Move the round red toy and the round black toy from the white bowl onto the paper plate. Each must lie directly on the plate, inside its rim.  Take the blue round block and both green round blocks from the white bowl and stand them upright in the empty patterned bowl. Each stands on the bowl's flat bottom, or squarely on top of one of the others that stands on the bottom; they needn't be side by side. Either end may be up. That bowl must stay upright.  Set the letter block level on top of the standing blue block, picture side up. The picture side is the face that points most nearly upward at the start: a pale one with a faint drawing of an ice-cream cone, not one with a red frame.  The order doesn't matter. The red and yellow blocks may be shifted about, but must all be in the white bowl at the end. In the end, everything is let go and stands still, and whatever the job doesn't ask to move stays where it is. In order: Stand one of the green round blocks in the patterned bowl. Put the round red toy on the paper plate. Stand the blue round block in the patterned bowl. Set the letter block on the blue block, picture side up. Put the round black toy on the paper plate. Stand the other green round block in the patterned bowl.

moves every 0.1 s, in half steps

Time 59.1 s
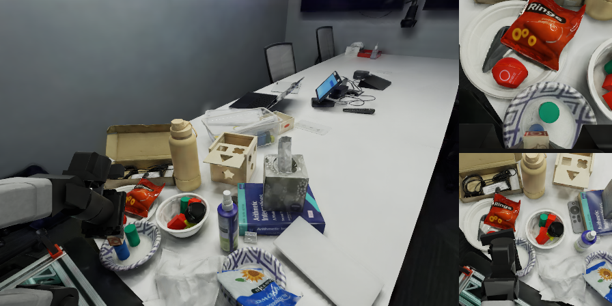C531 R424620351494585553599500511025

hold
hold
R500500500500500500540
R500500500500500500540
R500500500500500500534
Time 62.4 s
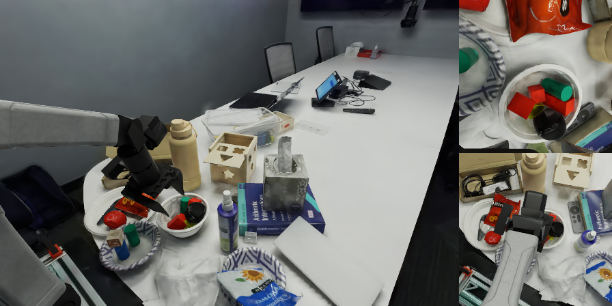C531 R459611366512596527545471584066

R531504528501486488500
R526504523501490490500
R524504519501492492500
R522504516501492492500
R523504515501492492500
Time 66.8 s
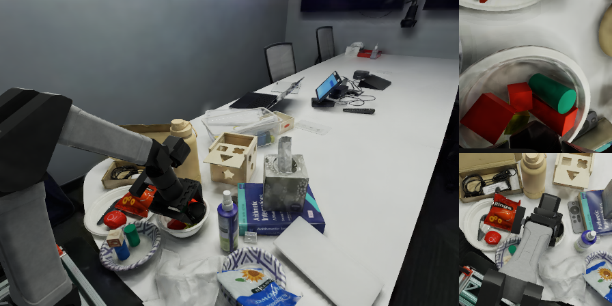C531 R472626372516595528536468588066

R500500500500502500492
R500500500500502500483
R500500500500502500483
R502498500500502500483
R500500500500502500483
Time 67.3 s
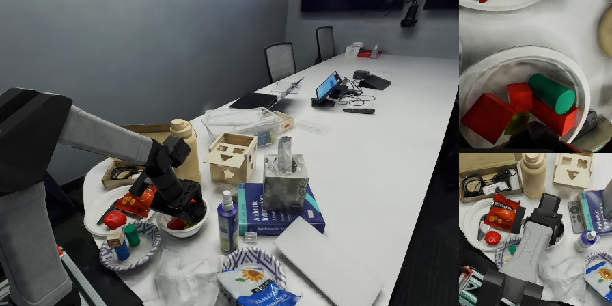C531 R472626372516595528536468588056

R500498500500502500492
R502498500500500500492
R496478500500500500492
R492460497
R482428496
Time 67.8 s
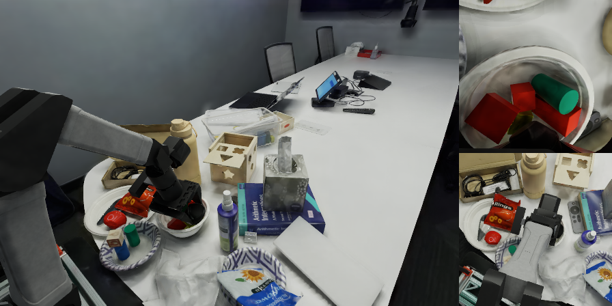C531 R471626371515595526537470588056

R476394499
R447366510506498499490
R422360514506496499490
R409390508
R412422497496498502490
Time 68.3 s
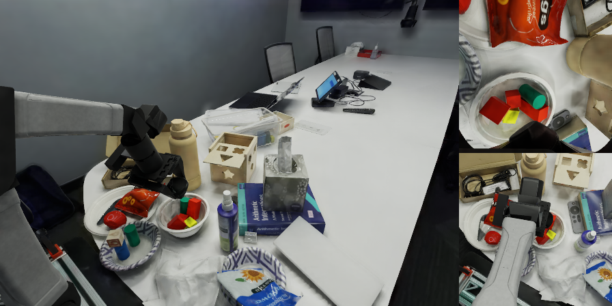C531 R459606377514594531533466588056

R421442489492502501490
R447456484492504499490
R446456494
R439458502498504498490
R427456506500502498490
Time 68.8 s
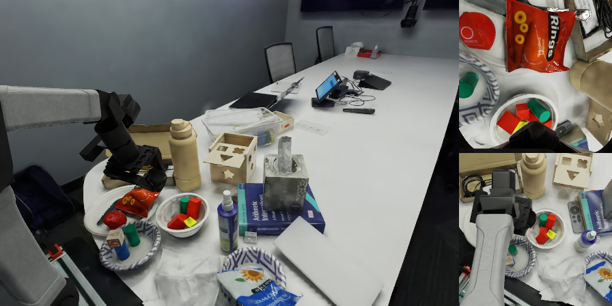C531 R446601377512595528532470590056

R441462508
R443474506500502498490
R439484505496502498490
R428484510496502498490
R440484512
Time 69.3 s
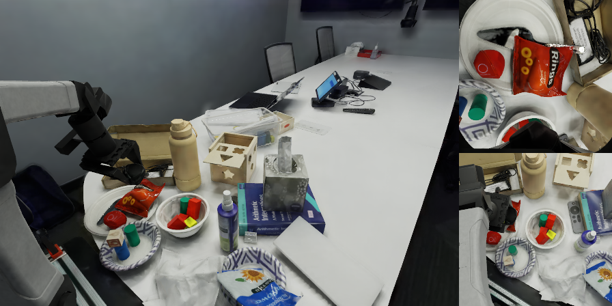C531 R429597381510595528529470591056

R442484512500502498490
R440484512500502498490
R428486514500500498490
R438488511
R438488511
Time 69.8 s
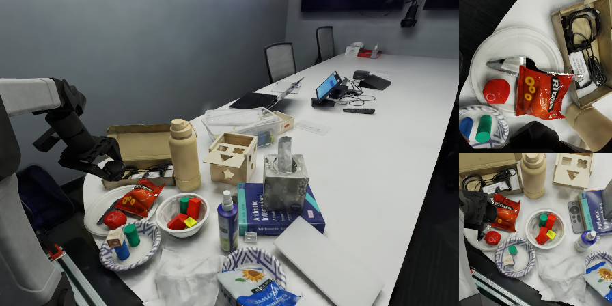C531 R415597384508596528526471592056

R440488512500502498490
R428486518500500498490
R440488512
R441496510
R441502510500500496490
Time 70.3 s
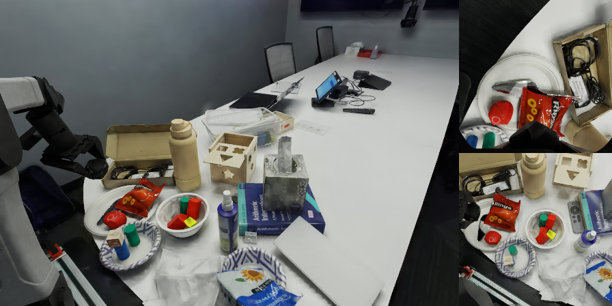C531 R401597387507596528525471593056

R430508517
R444504514502498498490
R459524510
R475544507502500498490
R474566513504500500490
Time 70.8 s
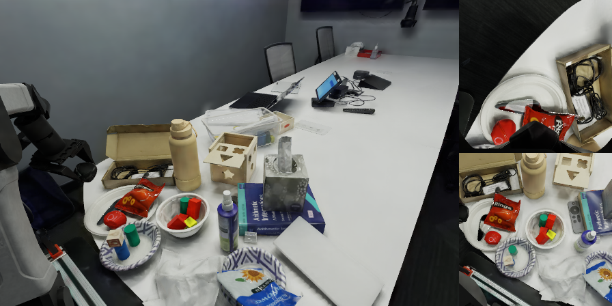C531 R391603389507596528523472593056

R484588514502498498490
R492594515
R498584522506496501490
R499560526508496503490
R499548530510494503490
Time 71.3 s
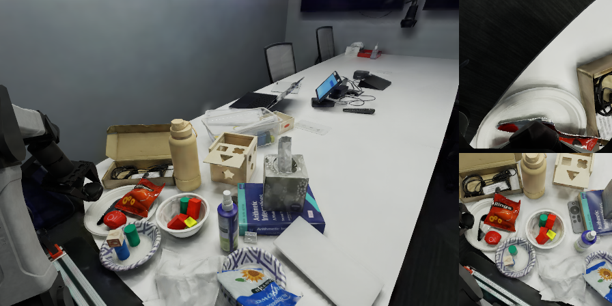C531 R391620389508596525522474594056

R503540530510494503490
R505538527508496503490
R506538523504496502490
R504532519504496502490
R502526514502494502490
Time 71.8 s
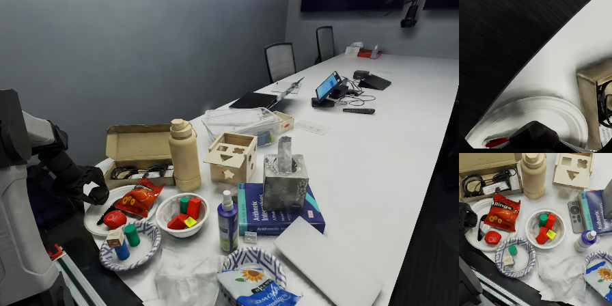C531 R392627393507596528522471593056

R501522510
R501522510
R503522508
R505524507
R506518505
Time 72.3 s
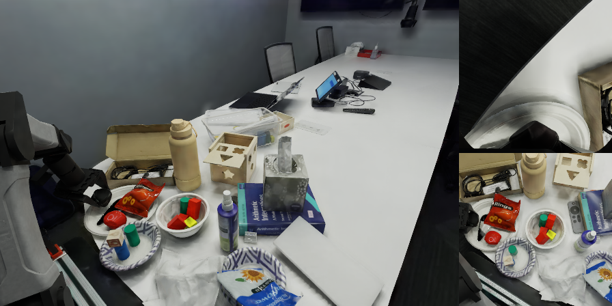C531 R392631394506596528521471593056

R502512504
R500508502
R500506502
R500506500
R502506500
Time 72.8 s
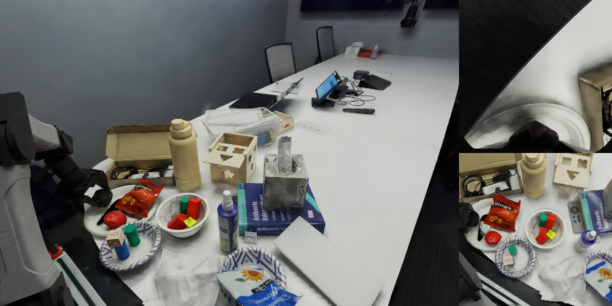C531 R392631395505596529521471593056

R502506500
R502504498
hold
hold
hold
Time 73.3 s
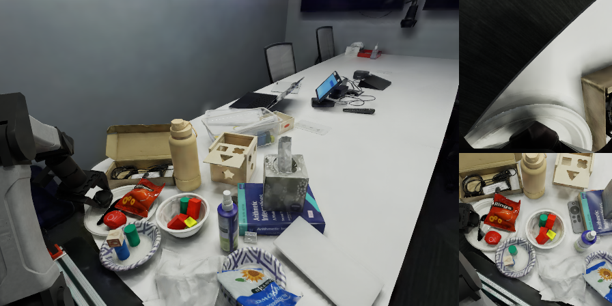C531 R393632394505596528520471594056

hold
R500498502502500500516
R500498502502500500516
R500498500500500500513
hold
